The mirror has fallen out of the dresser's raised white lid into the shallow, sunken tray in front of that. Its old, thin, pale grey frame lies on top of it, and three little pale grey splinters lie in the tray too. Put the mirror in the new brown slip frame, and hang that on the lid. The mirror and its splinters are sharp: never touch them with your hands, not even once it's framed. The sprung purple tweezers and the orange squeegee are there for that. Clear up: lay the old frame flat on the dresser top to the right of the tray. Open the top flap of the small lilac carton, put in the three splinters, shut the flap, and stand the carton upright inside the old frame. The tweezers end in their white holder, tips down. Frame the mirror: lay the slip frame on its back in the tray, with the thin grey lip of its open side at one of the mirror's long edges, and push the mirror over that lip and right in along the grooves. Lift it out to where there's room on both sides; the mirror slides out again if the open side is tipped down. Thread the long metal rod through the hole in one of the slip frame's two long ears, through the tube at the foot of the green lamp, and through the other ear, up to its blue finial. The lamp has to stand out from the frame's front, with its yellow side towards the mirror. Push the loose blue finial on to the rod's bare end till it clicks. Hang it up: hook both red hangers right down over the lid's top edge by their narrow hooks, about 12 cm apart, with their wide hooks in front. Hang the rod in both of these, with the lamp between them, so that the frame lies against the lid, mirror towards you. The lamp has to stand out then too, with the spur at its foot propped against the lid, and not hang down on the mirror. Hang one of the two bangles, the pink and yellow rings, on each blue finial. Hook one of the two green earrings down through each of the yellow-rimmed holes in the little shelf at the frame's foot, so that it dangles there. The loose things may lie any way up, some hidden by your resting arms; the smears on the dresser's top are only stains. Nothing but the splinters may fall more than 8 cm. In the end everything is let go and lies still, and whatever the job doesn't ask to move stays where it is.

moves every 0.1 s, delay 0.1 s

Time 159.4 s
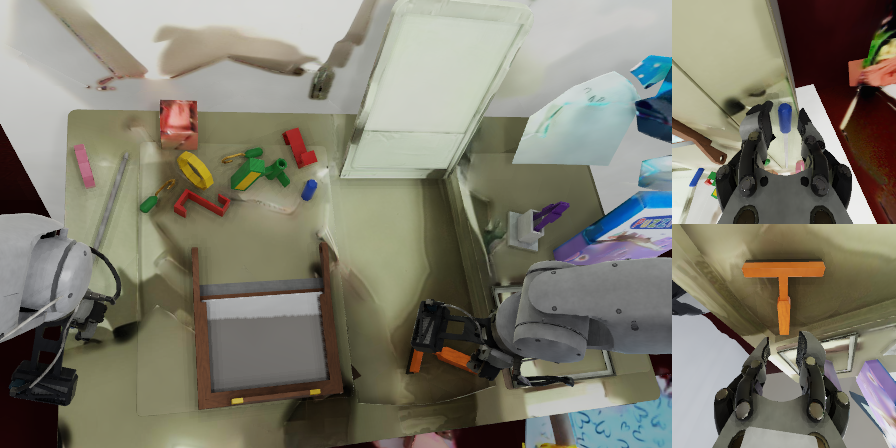C564 R606706288508600495528503596037e656587280 L461715297500600503401500514032e437586257

L501500500500500500468
L501500500500500500480
L500500500500500500483
L500500499500500500483
L500500500500500500483
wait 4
R487498509502505503500 L497488501501504501490
R475496517503511506500 L494475502502507502490
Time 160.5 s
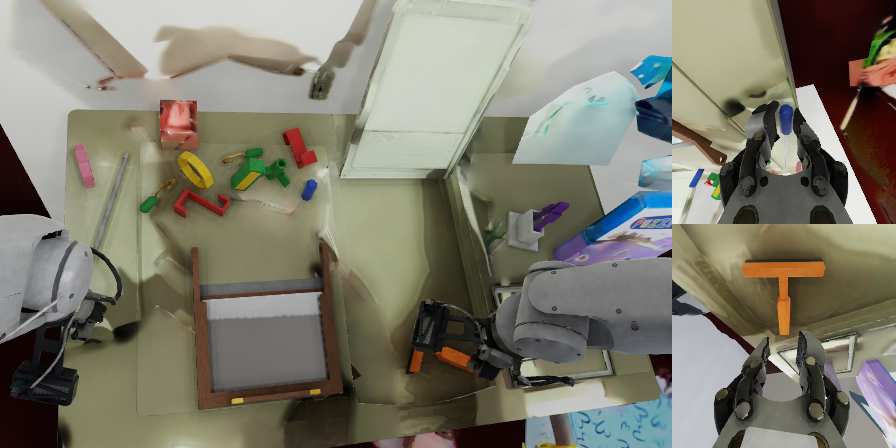C564 R604706288507600495530503595037e656587281 L460713297500600503401499516018e437585257

R475496520504510506500 L494474504503506501490
R476496520504510506500 L490485505504509502490
R473496521504511507500 L486494505504513504490e505485504
R475496520504510506500 L487498504504511504490e509485509
R475496519504510506500 L487498505504512504490
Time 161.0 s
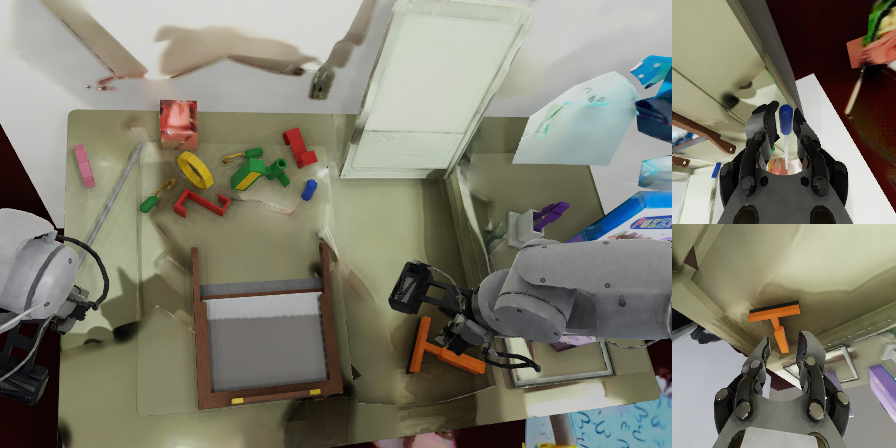C564 R591703298495600501548502588037e654590282 L455707299496599510406493533018e436578255

R472495521504511507500e497513502 L485500505504514504490
R476496519504509506500e497513502 L487500505504512503490
R475497518504510506500 L487500505504511504490e514488513
R473496520504512507500 L485500506505513504490e519486517
R475496518504510506500 L485500505504512505490
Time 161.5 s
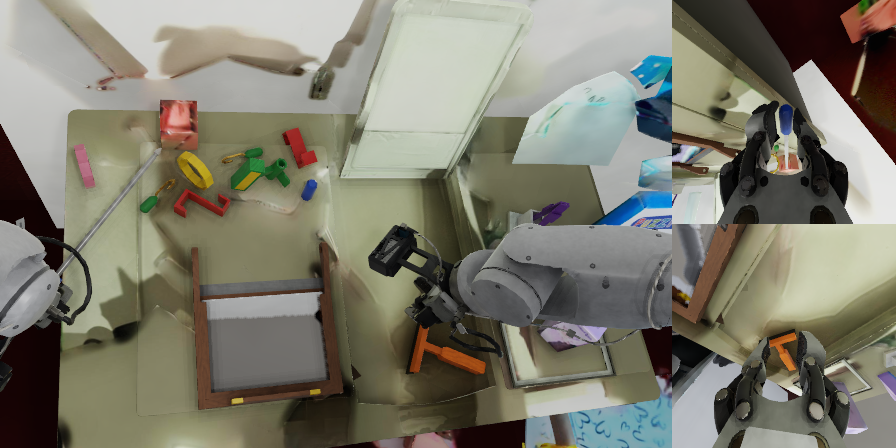C564 R578701307484598510564503577037e651595284 L449707302494598519416484552018e440574259

R475496519504510506500 L484501503503512505490
R472496521504511507500 L485500506504514504490
R475496519503509506500 L486500505504511503490e520493516
R475496518503510506500 L485500505504512505490e526494520
R472495521504512507500e490519503 L483500505504514505490
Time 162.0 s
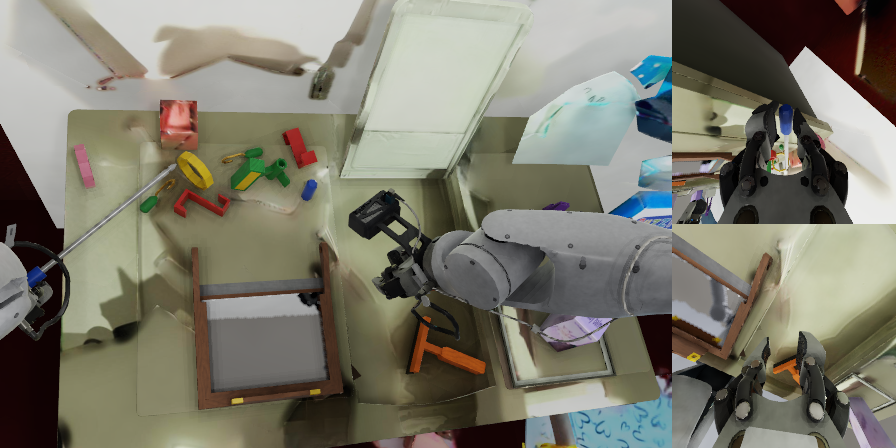C564 R566698317476595519577506564037e647600286 L443707304492596528430475567018e448571265

R475496517504510506500e491518502 L485500504503512505490
R474497517504510506500 L484501503503511505490e525504517
R471496519504511507500 L485501505505514504490e528508518
R474496517503509506500 L484501503504512505490
R475497517503510506500 L483502501503512505490
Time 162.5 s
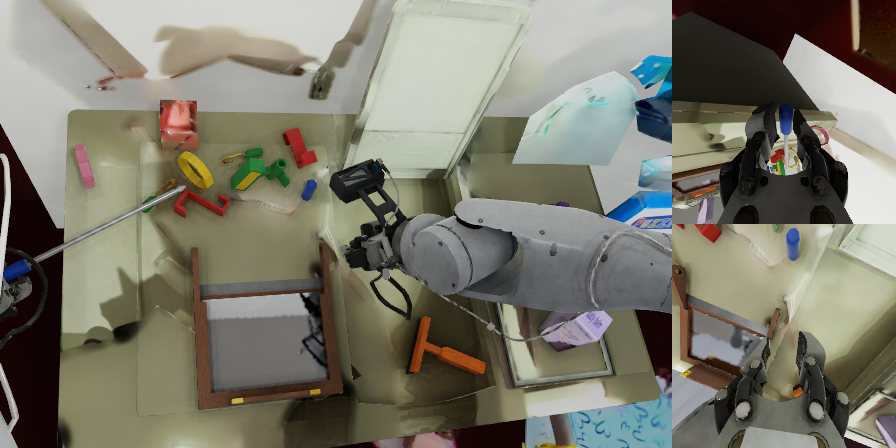C564 R553696326470591531586511550037e641608287 L436707307493593537449465578018e459573273

R472496521504512507500 L485501504504514504490
R474496517503509506500 L485501503503512505490e519515511
R474496516503509506500 L485501503503512505490e516516509
R472495520504512507500 L485501505504514505490
R474497516503510506500 L485501503503511504490
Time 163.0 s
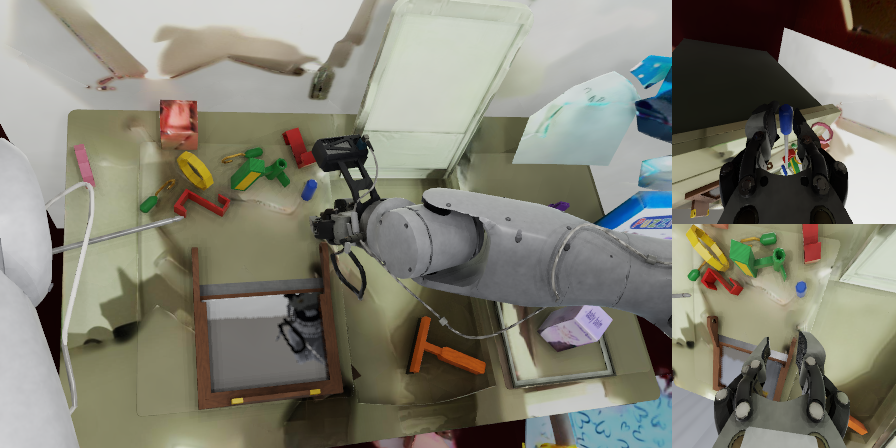C564 R540693336468584543593519533037e632616287 L429708310496589546471455585018e465580277

R473497516503510506500 L486502503503511504490
R474496518504511506500 L487501505504513504490e509522504
R475497515503509506500 L487502503503512504490e509522504
R485500507501505504500 L491502500501507503490
R488499507501505503500 L496501499
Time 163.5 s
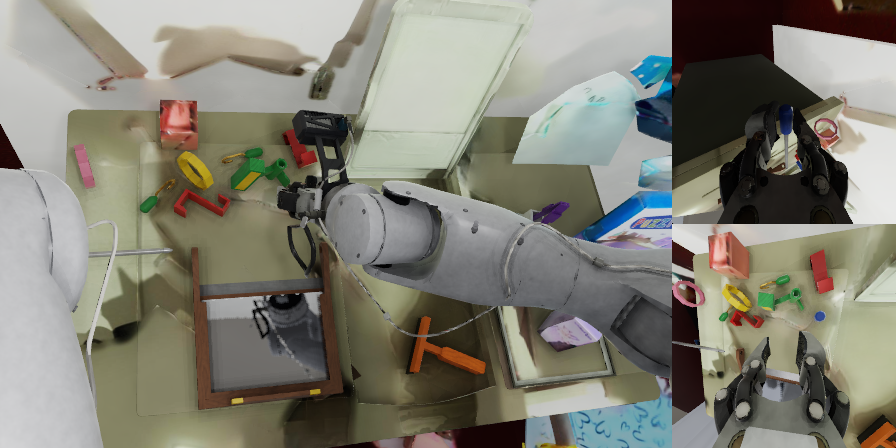C564 R529691343467579552594527520037e623624286 L423708312500586551488450586018e468588279

R488498509502505503500
R487498508502505503500 Le515511504
R490500506501504502500 Le519514505
R492500505500503502500
R493499505501503502500e492497502
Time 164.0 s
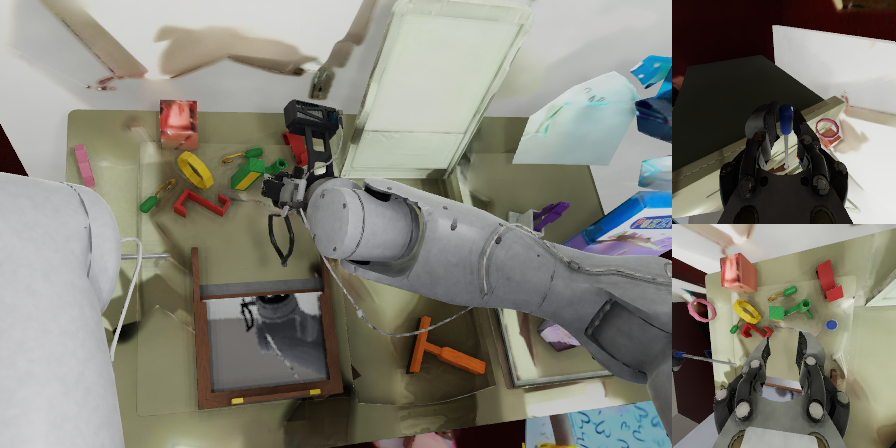C564 R524690347467576556594530514037e617627285 L423709311500587550489450586018e472592280

R494499505501503501500e492496503 L500498502
R494498506502502500500 L501498502e519515503
R494497506501502501500 L501499501e520517503
R496498504501502501500 L500502498
R498500502
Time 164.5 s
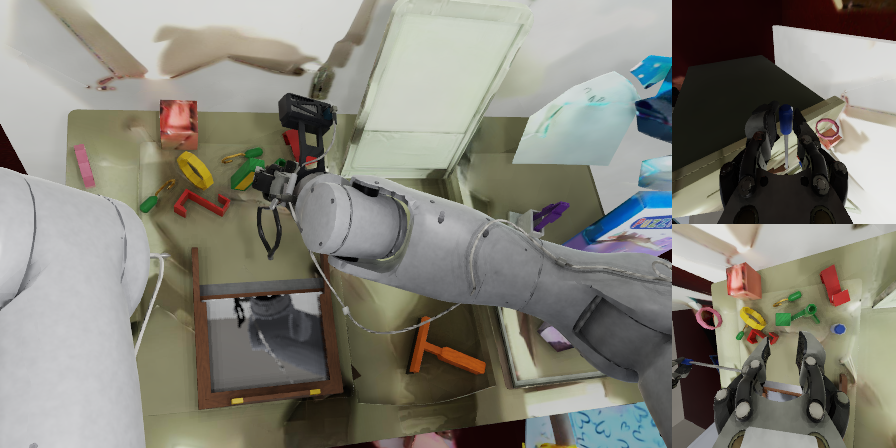C564 R521689349468575558594532510037e614626286 L423708311500587550489450586018e476594281

L500499502
L501499502
hold
hold
hold
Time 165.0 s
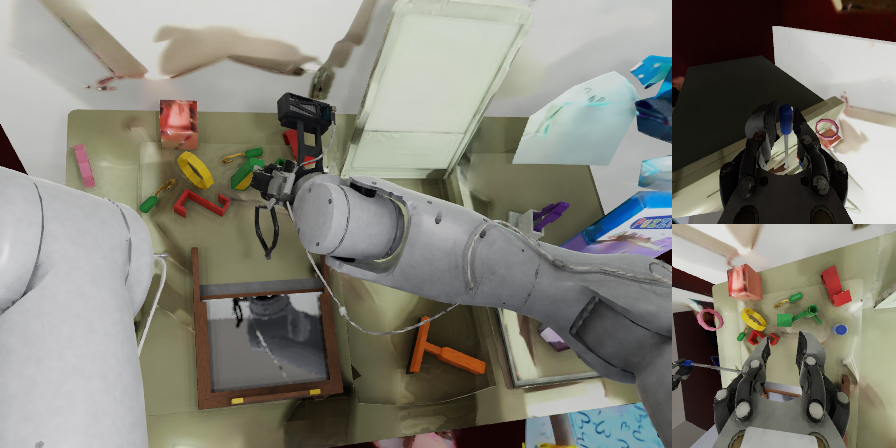C564 R521690349468575559594532510037e613627285 L423708312500586551489450586018e476595281

hold
hold
R497508506
R495515511499500499500
R495517511
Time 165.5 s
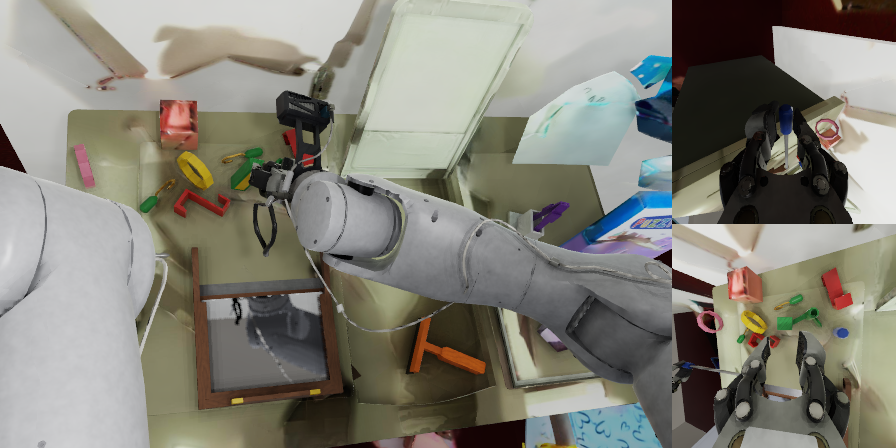C564 R520693351469575558594532510037e612627285 L423708312500586551489450586018e476595281

R495512510
R497505506
R497505505
R497506505
R498506505e492494503
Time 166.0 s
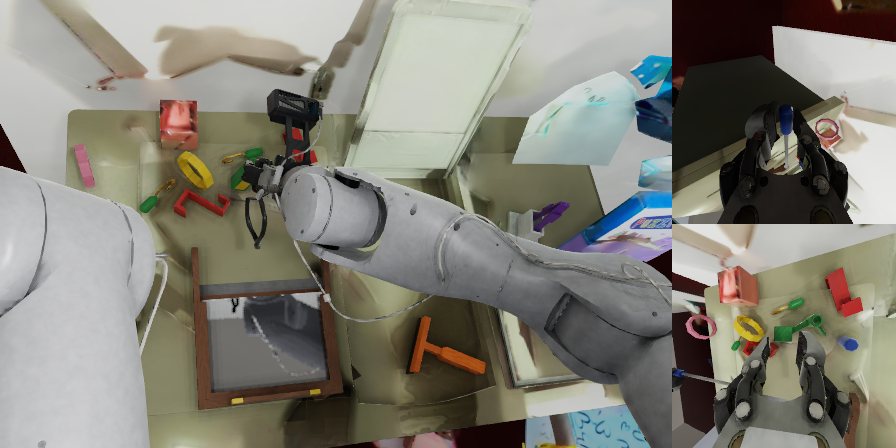C564 R518697355469575558594532509037e606627285 L423708312500586551489450586018e476595281

R498506504e492494503
R498504506
R497504505
R497504504
R499502502500499499463
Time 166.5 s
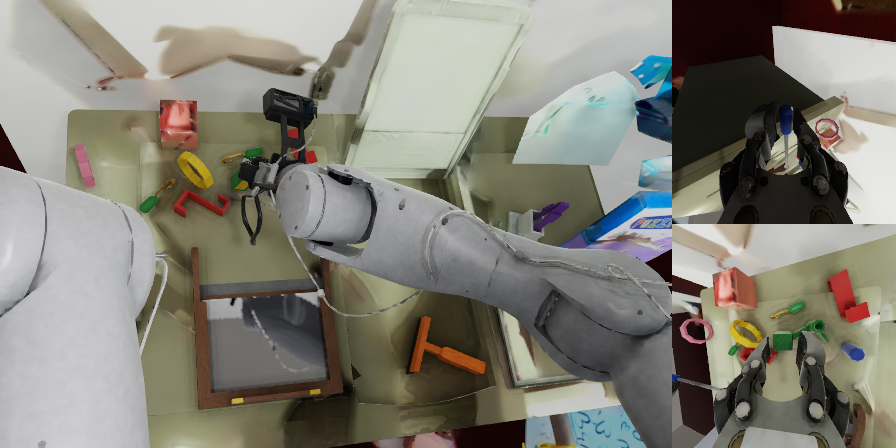C564 R517700357469575558594532509037e603626285 L423708312500586551489450586018e476595281

R500501501500499499463
R500499501500500500474
R500499500500500500474
R500500500500500500474
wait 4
R502487500502496499490 L505503501
R503475500503492498490 L510505502
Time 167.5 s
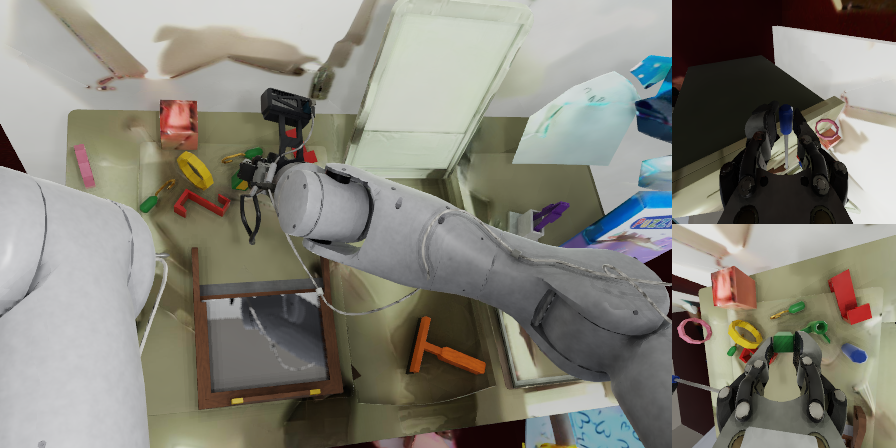C564 R517699356468575557594531512027e604624286 L423708312500586551489450586018e477596281

R504478502503494498490 L509504501
R507488503504491497490 L509504501
R508495500505486496490 L510505501e513507501
R511495501506485495490 L509504501e512508501
R511495501506485495490 L504503498
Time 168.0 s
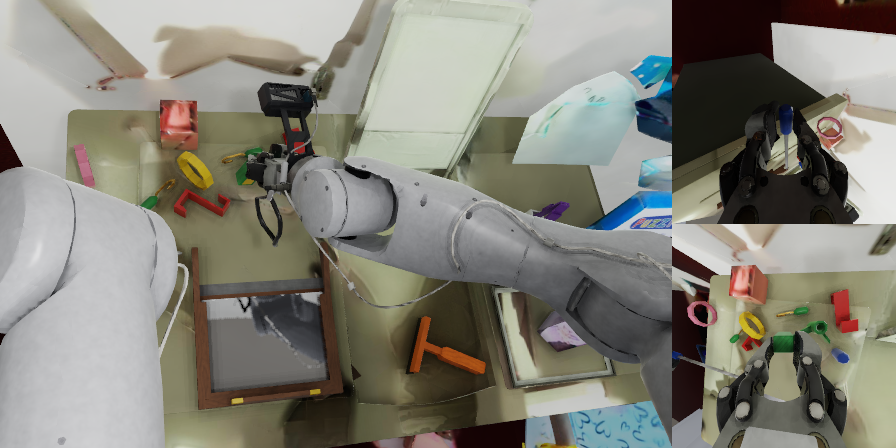C564 R519692356460573556591524533027e611618290 L429711313500586551489449586018e480597281

R510496500506484495490 L499500498
R511496501506484495490
R512496501506485495490
R511496501506485495490
R510496501506485495490
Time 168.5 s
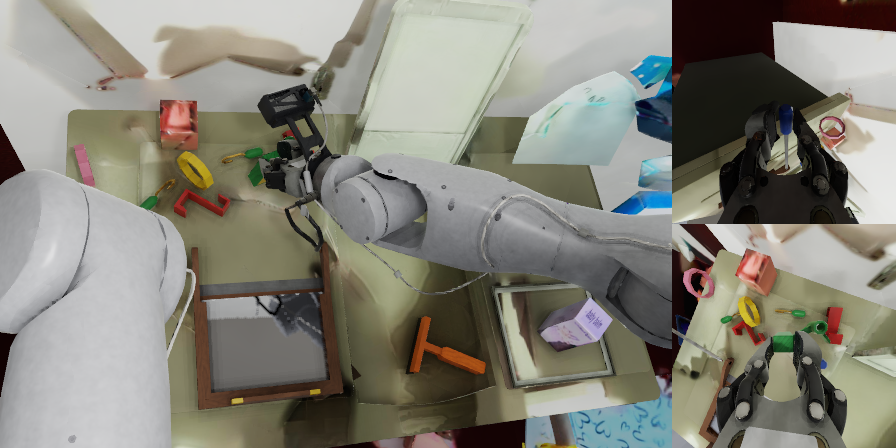C564 R522691355450571550579513560027e618612292 L428711312500586551489450586018e482598281

R510496501505486495490
R508497501504491497490
R508497502504491497490e509497500
R507497500504488496490
R507497501503492497490
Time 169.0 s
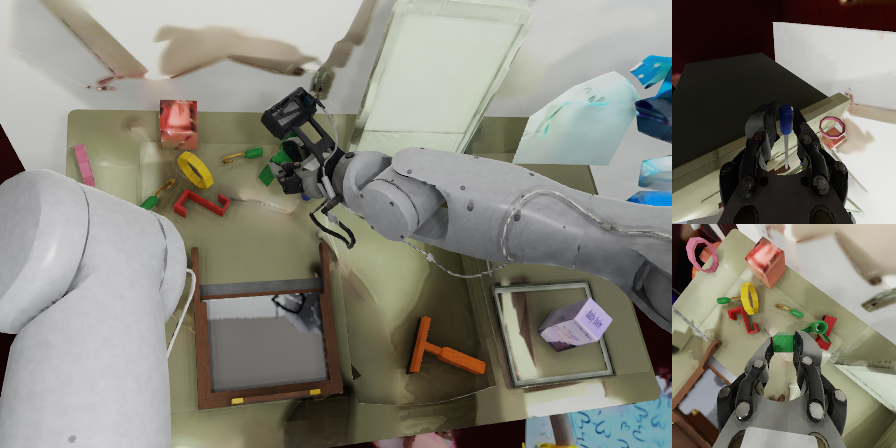C564 R525690354444571544564503577027e621608293 L428711312500586551489450586018e482598281

R505498502502497499490
hold
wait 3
L501503501
L501505501500499500490
L511504502
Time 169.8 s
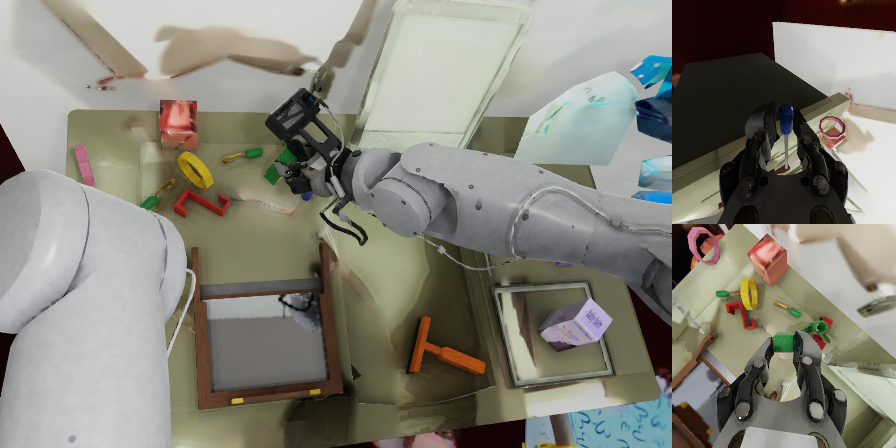C564 R526689354444570543562501579027e623607293 L428711313499586551489449586018e482597281

L519502502
L521501502
L510500501
L508501501
L509500501
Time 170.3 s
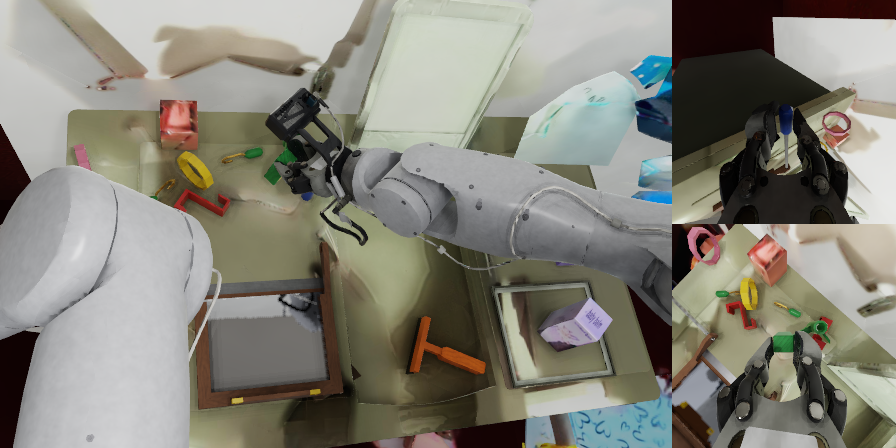C564 R526689354444570543562501579027e623607293 L435712313499586550488450586018e486597282

L511500502
L508500501
L507501501
L507501501
L508500501
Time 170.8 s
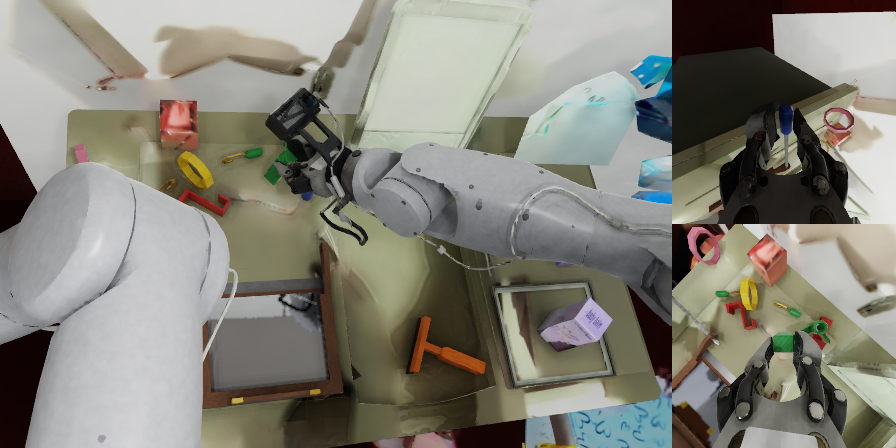C564 R526689354444570543562501579027e623607293 L439712314500586550488450586018e489596282

L506500501
L503501500
hold
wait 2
R499495495495503506490 L507501501
R499491489491506512490 L515501502
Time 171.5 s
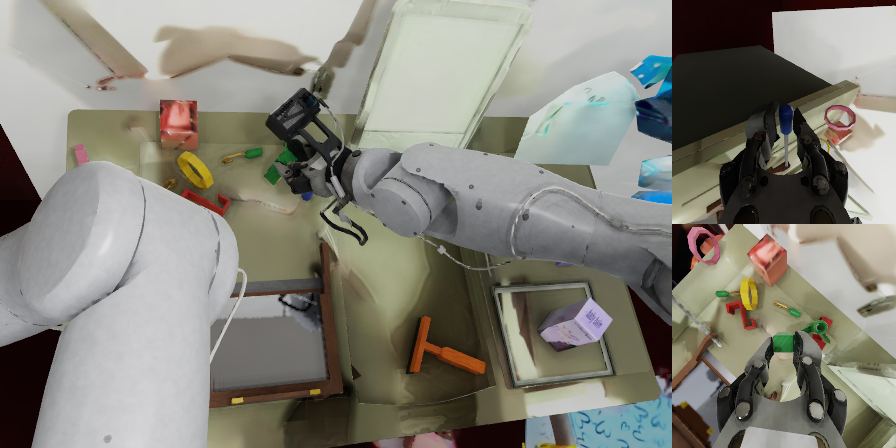C564 R526688354442570542563505578027e625608292 L441712314499586550488450586018e491595282

R500491487489507515490 L513501503
R501494486488507515490 L505500501
R501496487488508515490
R500497486488508515490
R500500485488507516490 Le493495501
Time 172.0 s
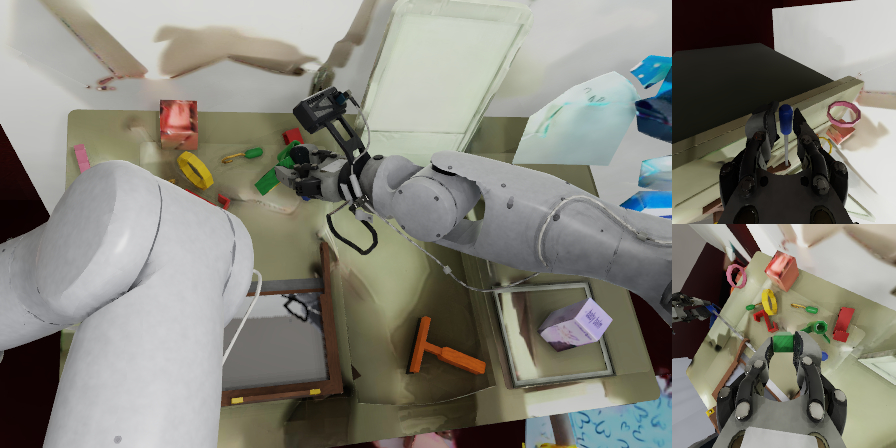C564 R525684347430561537566537565027e633612288 L444712315499586550488450586018e492594282

R500501486488507516490e516523486 Le493495501
R501503486488508515490e514523485
R500503486487508515490
R500503485487507515490
R501502486488507515490
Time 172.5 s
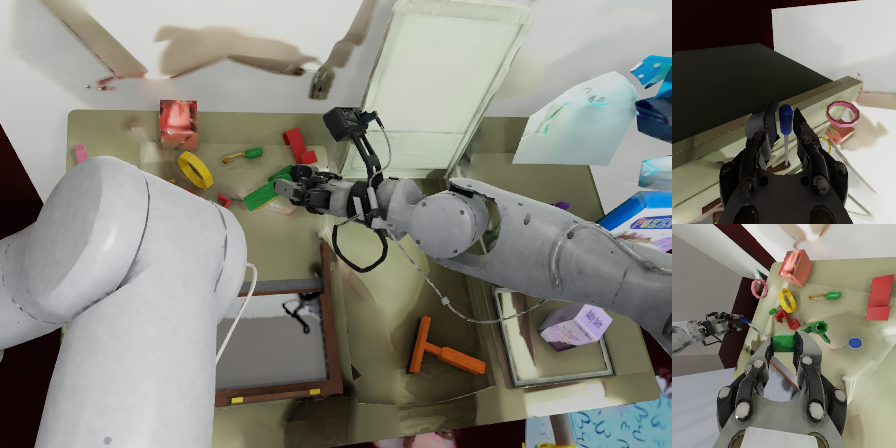C564 R525683341419547535559566547027e639621282 L444712315499586551488450586018e491593283

R501502486488507515490
R501503486488507515490
R500503486488508515490
R500503485488508515490e506521481
R500502484488507515490e505521480
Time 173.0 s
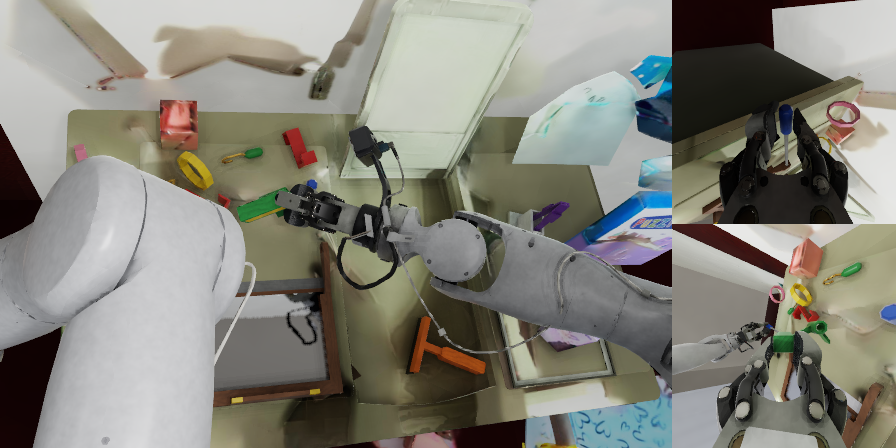C564 R525682335413532538543587525027e643629276 L444712315499586551488450586018e491593283

R501503485487507515490
R500504486487507515490
R500506486488507515490
R500511485488507515490
R500517485487507515490
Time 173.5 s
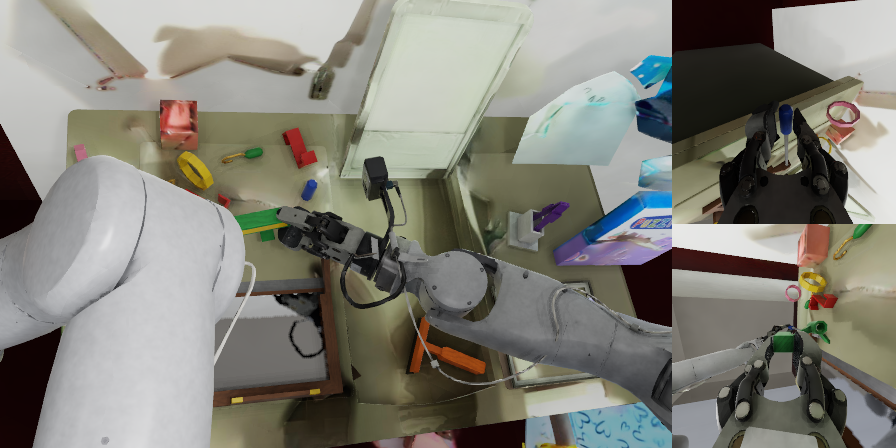C564 R525683329412516544519598501027e644638268 L444712315499586551488450586018e491593283

R499521487489506512490
R498520490492504509490
R498517492494503507490
R498512495495503505490e493512489
R498511496497501502490e494510491
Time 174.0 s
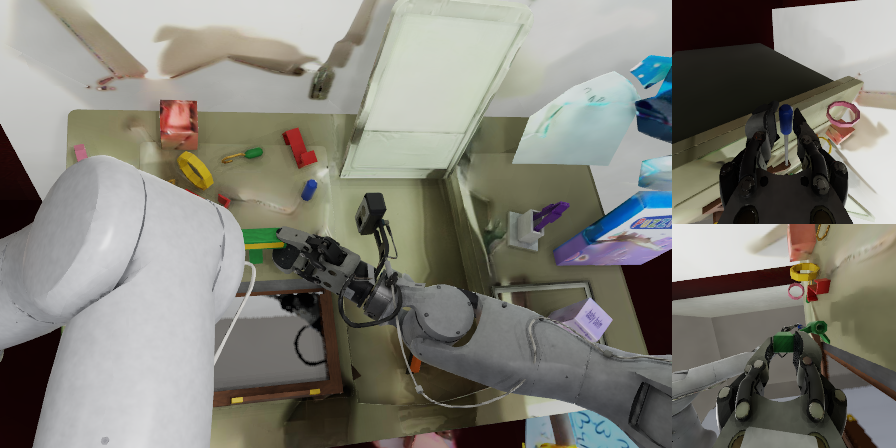C564 R526691325413509549503599487027e641644262 L444712315499586551488450586018e491593283

R499509498
R499509499
R499508499
R498508498499500501490
R498508498
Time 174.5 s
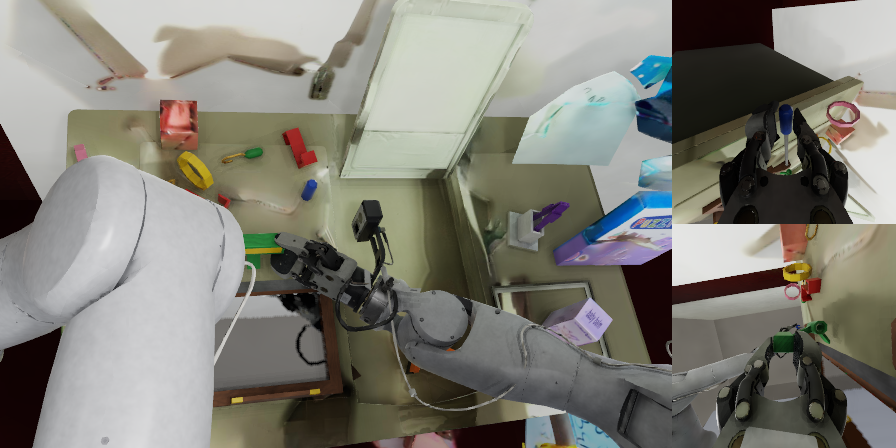C564 R526695325413508549502599487027e640646260 L444712315499586551488450586018e491593283

R498506498
R499503499
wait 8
L502500501
R501501500501500499490 L505500501
L506500502
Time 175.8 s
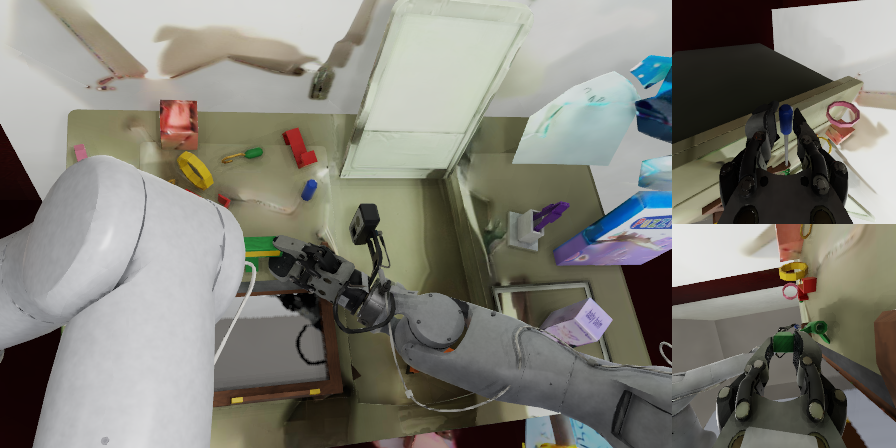C564 R525696324413509549502599486027e638647260 L445712315499586551488450586018e492593283

L506500502
L515500502
L524500502
L519500502e504492500
L515500502e500491501
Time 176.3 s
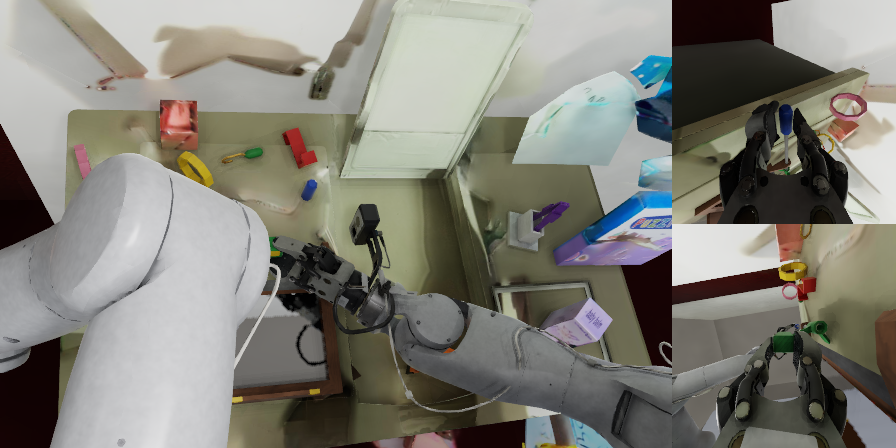C564 R525696324413509549502599486027e638647260 L452712316499586551489450586018e496591283

L515500502
L519500502
L512499501
L509500501
L508500501e498495500
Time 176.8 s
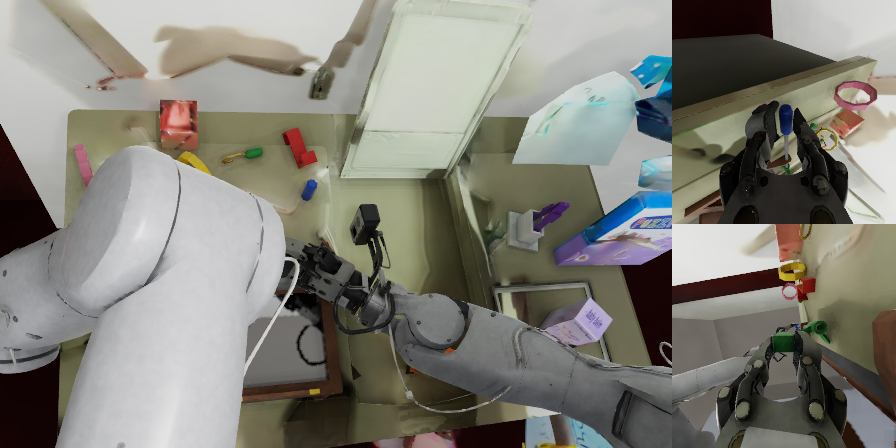C564 R526697324413509549502599486027e639647260 L458712317499586551488450586018e497588283

L510500501e497494500
L508499501
L508500500
L508500501
L508500501
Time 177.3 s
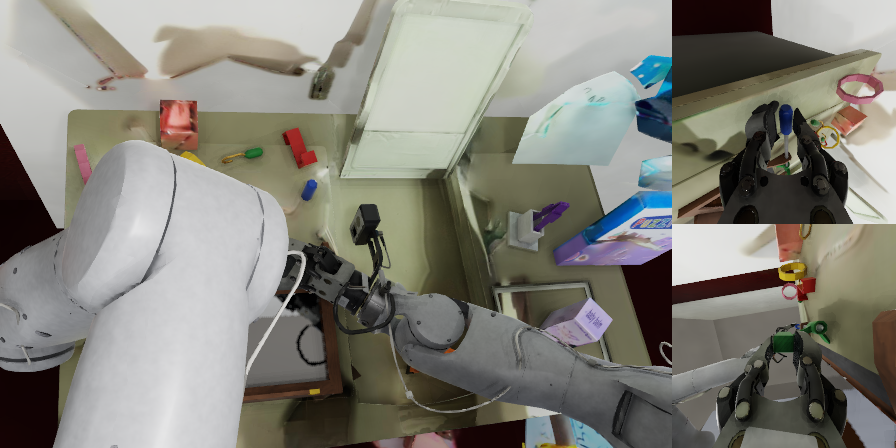C564 R526697324413509549502599486027e639647260 L462712317499586551488450586018e498587283

L504500501
hold
hold
hold
R500500500500500500520
R500500500500500500520
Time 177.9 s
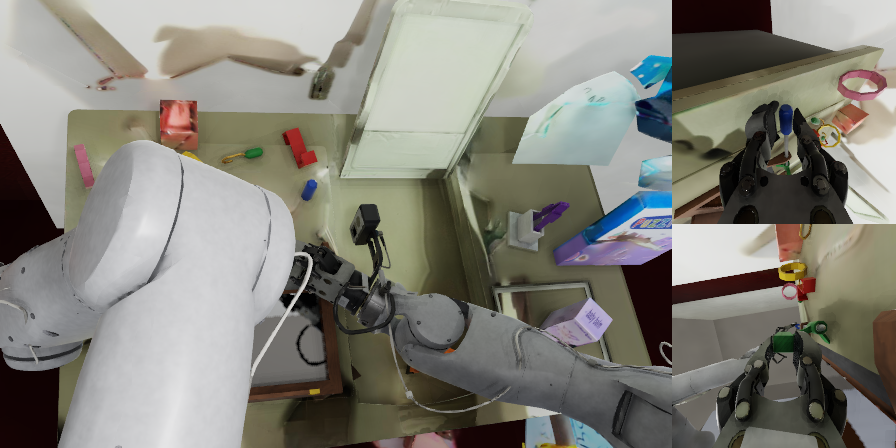C564 R526697324413509549502599487029e639647260 L463712318499586551488450586018e498587283

R500500500500500500517
hold
hold
hold
hold
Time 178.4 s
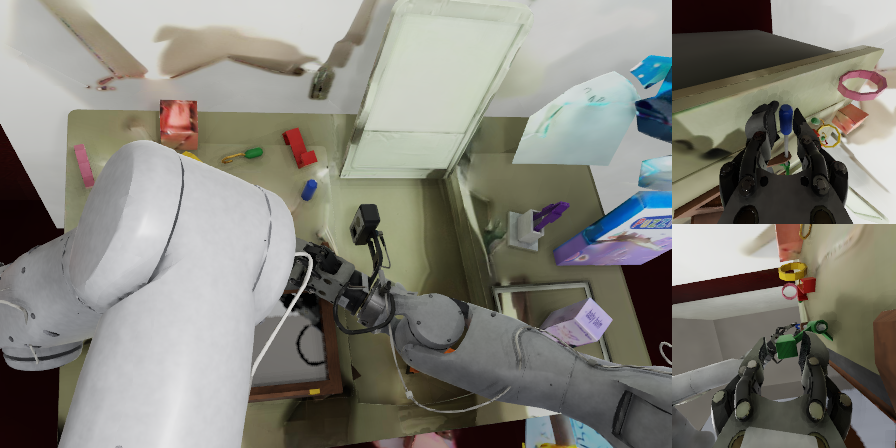C564 R526697324413509549502599487046e640646259 L463712318499586551488450586018e498587283

R513498493
R526497485
R530499484
R525502490503500491500
R521501497507500484500
R515498505508499483500 Le494497501
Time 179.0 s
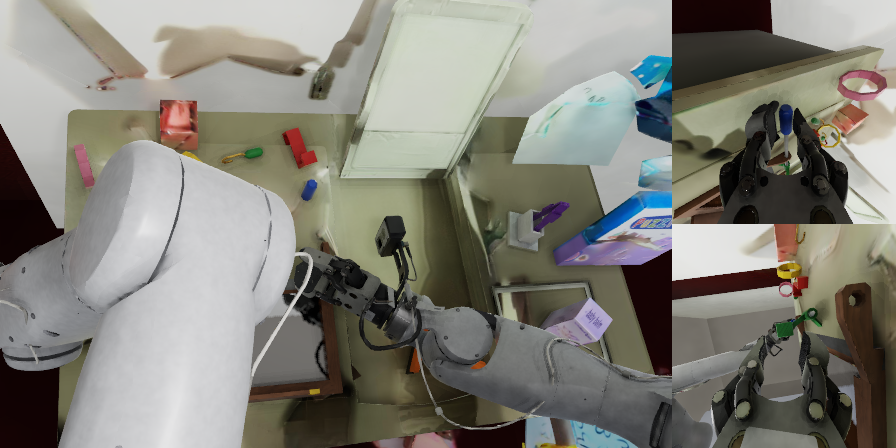C564 R537696319415516550514599492046e649643257 L463712318499586551488450586018e498586283

R508498510508498483500 Le494497501
R504498512509498483500e504493505
R503497512509499483500e502495504
R504498512509500483494 L501499501
R503497511509499483494 L501499502501501500490
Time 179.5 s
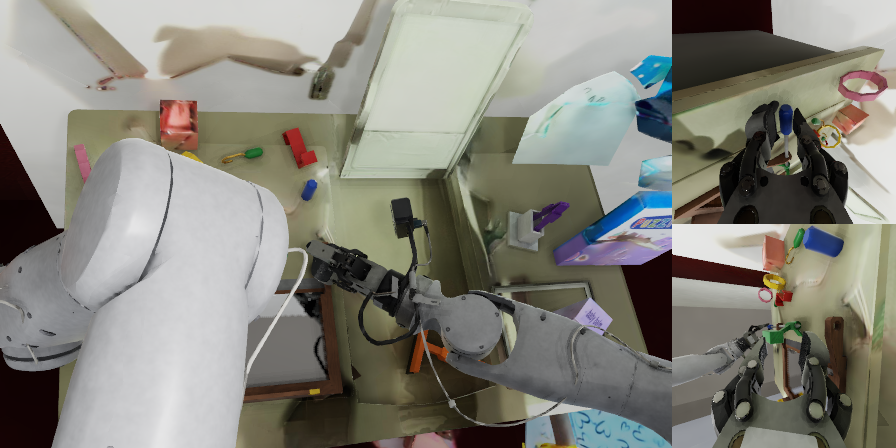C564 R540697325422535552544589507044e653638260 L463712318499586551488450586018e498586283

R503498511509498483495 L508500502
R502498512509498483500 L515500502
R502498512509498482500 L520500502
R499497510509498483500 L520500502
R499497510509498483500e491499509 L519500501
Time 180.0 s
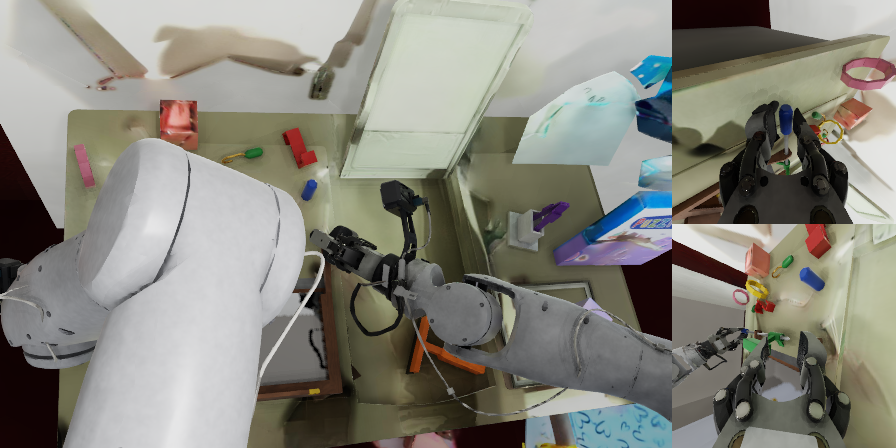C564 R543697331435550557570568521040e651635266 L469712319500586551489449585018e500585282

R500498510508498483500 L520500501e502493500
R499497510508499484495 L520500502e499492500
R499497510509498484495 L520500502
R497498505505498490500 L512499501
R498499506505499489500 L505500500
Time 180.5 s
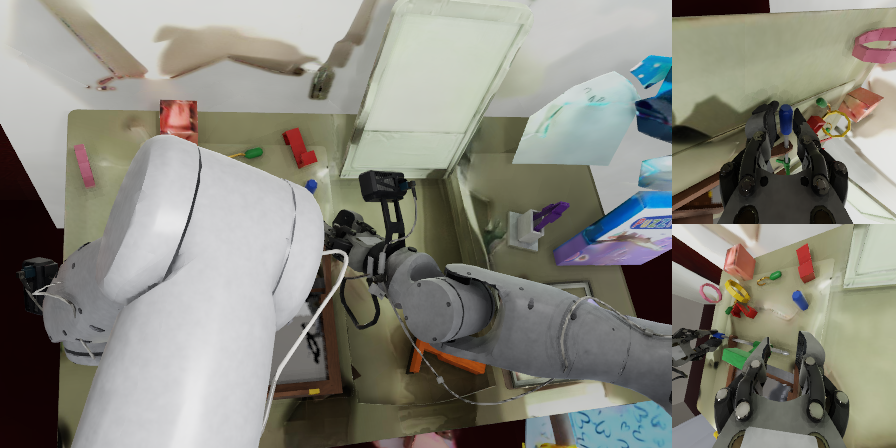C564 R544697335448558563585543531035e646633271 L478712320500586551489449585018e502583282

R501500509507499485500
R499499509508498484500
R499499509507498487500 Le493497501
R499500507505498489500 Le493497501
R500500506505499489500
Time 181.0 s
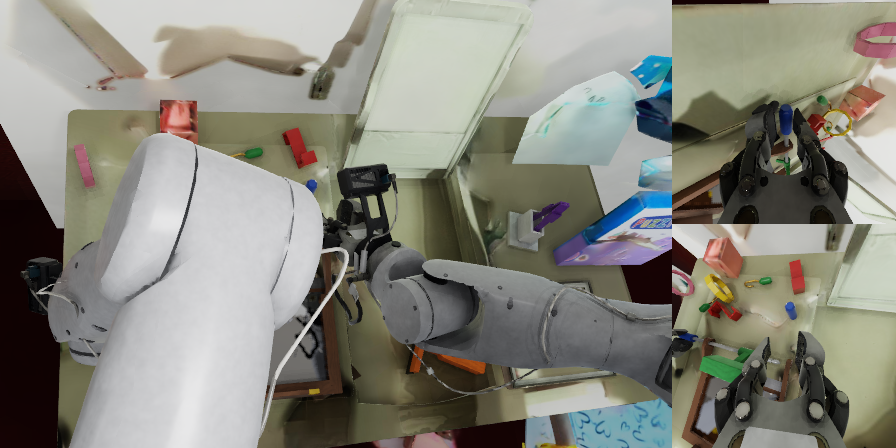C564 R545697340462561570592517536035e640630277 L478712320500586551489449585018e502582282

R500499507505499489500
R499500506505499489500
R499499505504499492500
R497500501501499497500
Re500503498
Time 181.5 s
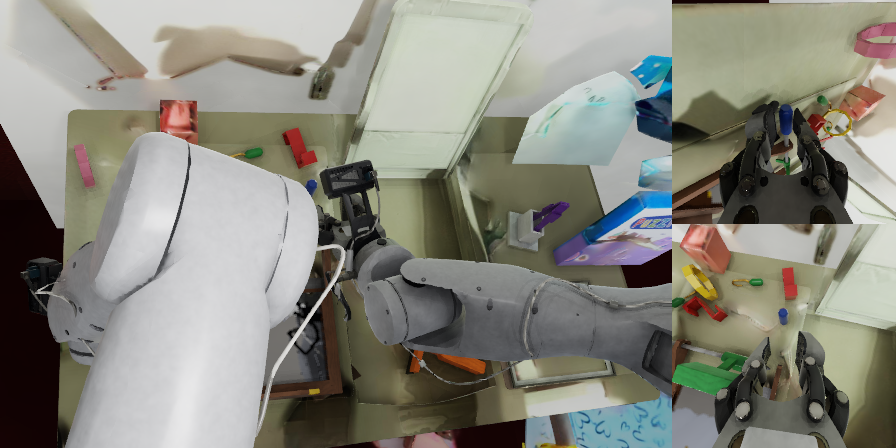C564 R546697342470561574593500537035e636628280 L478712320500586551489449585018e501582282

hold
hold
R501502500
hold
hold
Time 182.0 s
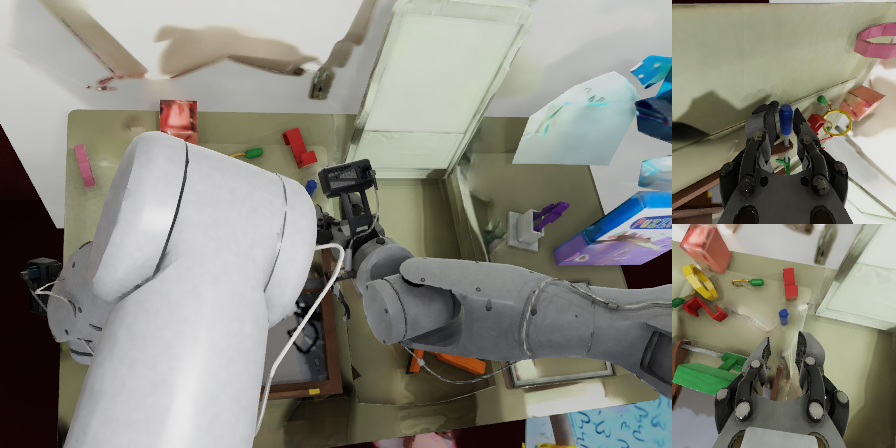C564 R546697342470561574593500537035e635629280 L478712320500586551489449585018e501582282

hold
R496508510
R493516518
R494514516
R494511513
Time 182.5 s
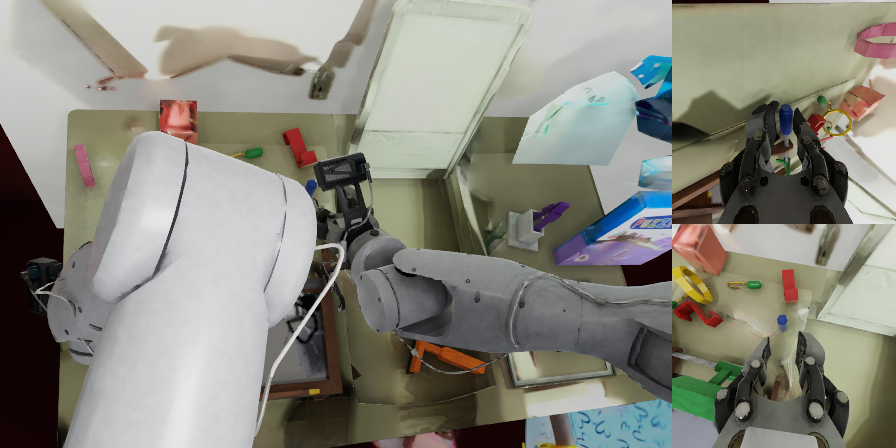C564 R544701347470561574593500537035e632630280 L478712320500586551489449585018e501582282

R494510512
R495509511
R495507508
R496506506
R496505505
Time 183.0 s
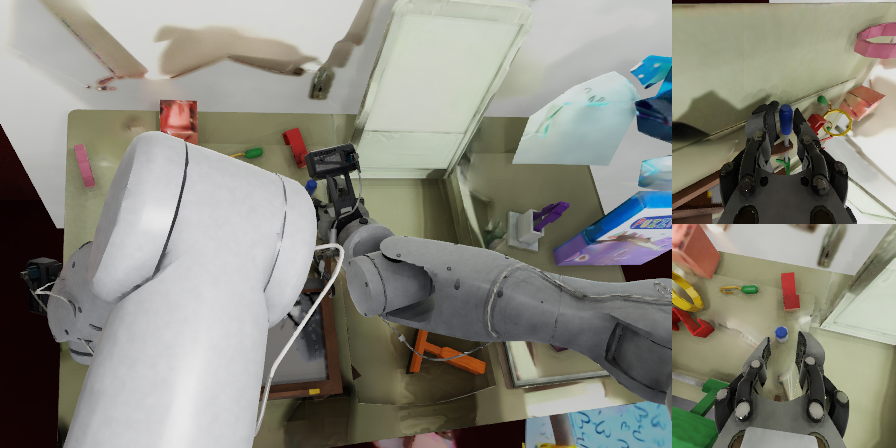C564 R542705352470561574593500537035e627631281 L478712320500586551489449585018e501582282

R497505505
R497504505
R497505505
R497504504
R497502502500500500465
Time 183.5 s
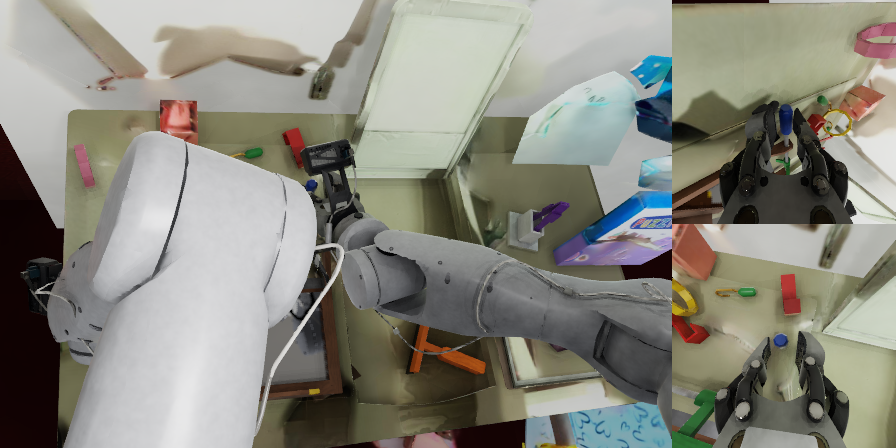C564 R541708355470561574593500537035e624632281 L478712320500586551489449585018e501582282

R498500500500500501465
R498500499500500501478e501504497
R499500499500500500482
R500501499500500500482
R500500500500500500482
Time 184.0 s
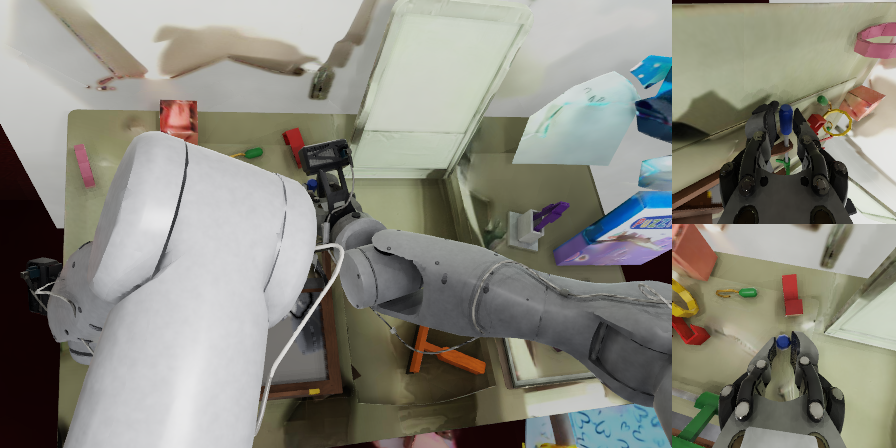C564 R541708355470561574593501537019e624633280 L478712320500586551489449585018e501582282

hold
hold
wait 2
R503487497498502504490
R505473495495505508490
R508477494492507512490
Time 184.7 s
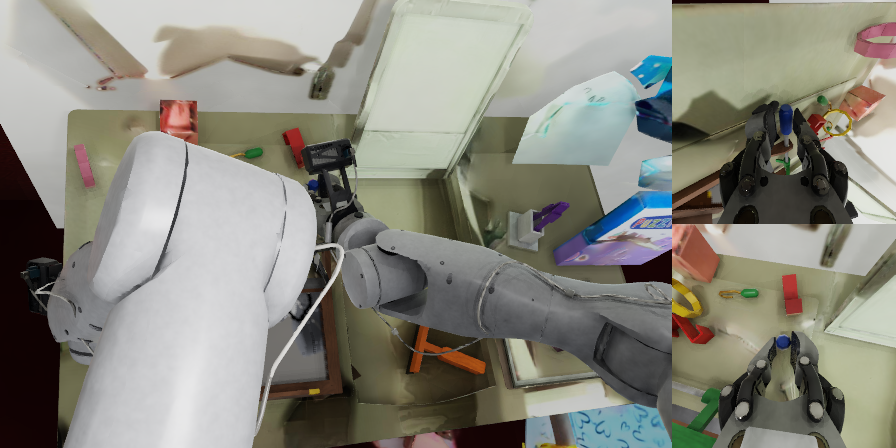C564 R542704353469562572594507534019e627633279 L478712320500586551489449585018e501582282

R508486494491508514490
R511497492490509514490
R510499490489509515490
R510500491489509515490
R510500491490509515490
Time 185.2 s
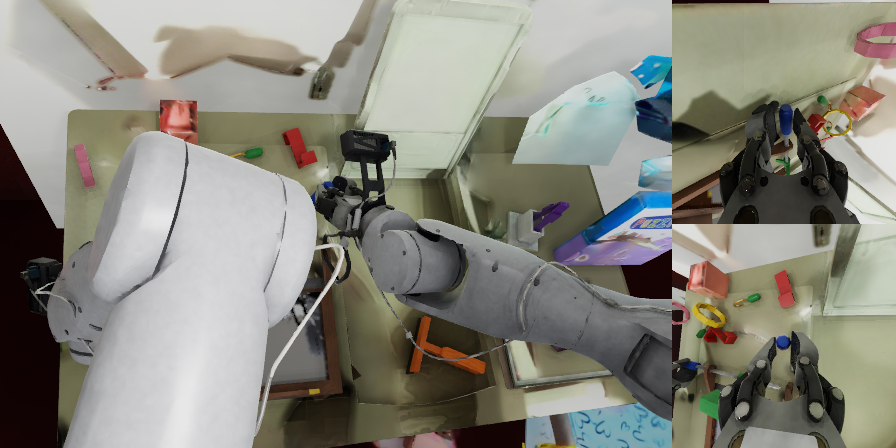C564 R546700350463566565592535516019e636635275 L478712320500586551489449585018e501582282

R510500491490509514490
R510501490490509514490
R510500491490509515490
R510501490489509515490
R511501491490509514490
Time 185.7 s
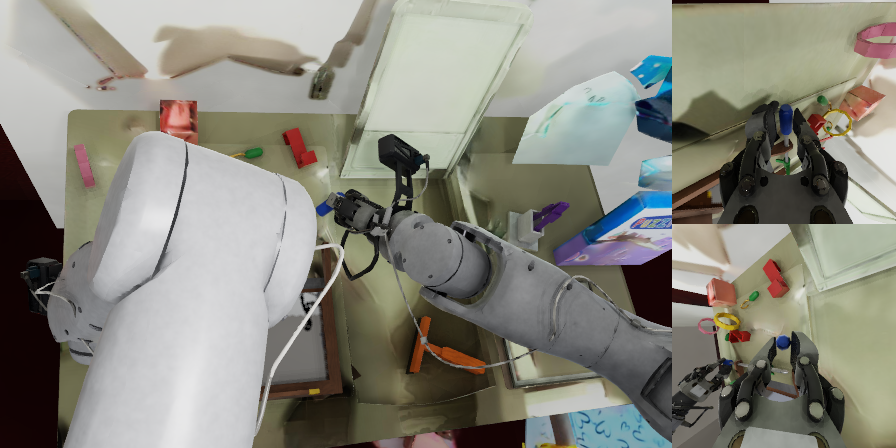C564 R550700345455567559581559494019e643639267 L478712320500586551489449585018e501582282

R510501491490509514490e510511479
R510501490490509514490e509511478
R509501490489509515490
R510501490489509515490
R511501491490509514490
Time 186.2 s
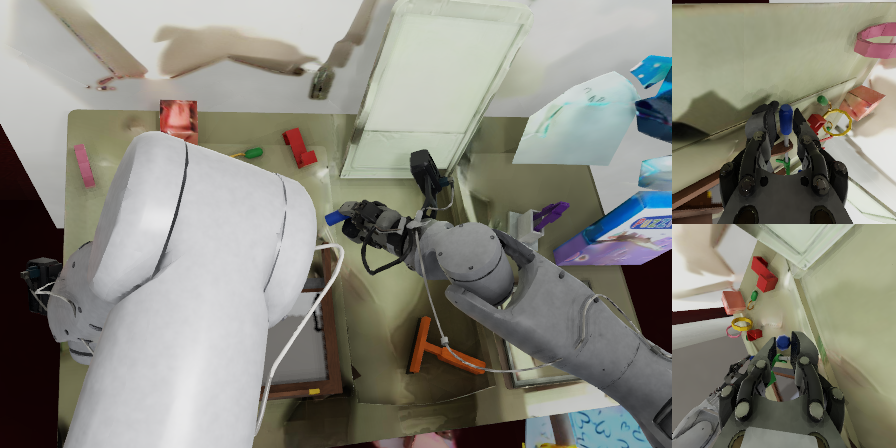C564 R554700341447565554560574470019e648643257 L478712320500586551489449585018e501582282

R510501490490509514490
R510501490490509514490
R510502491489509514490
R510504491489509514490
R510508491490509514490
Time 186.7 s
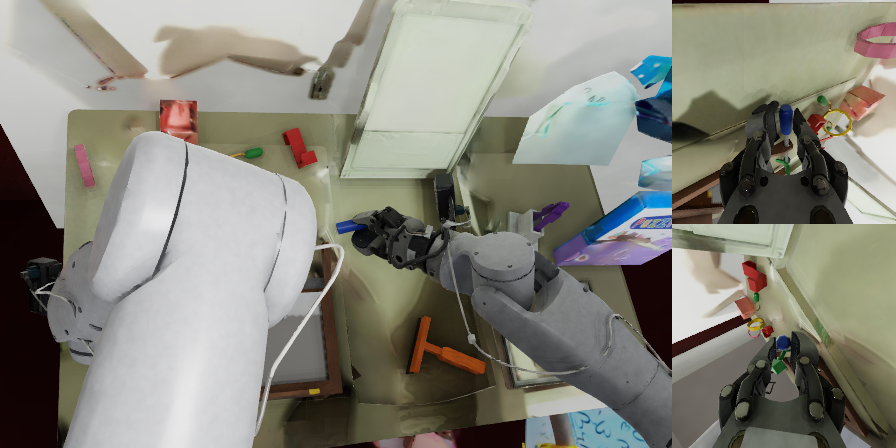C564 R559700337439560551534578448019e652645249 L478712320500586551489449585018e501582282

R510513490490509514490
R509518490490508513490
R507518492491506511490
R504516493493505508490e494509487
R501509496496503505490e494507490
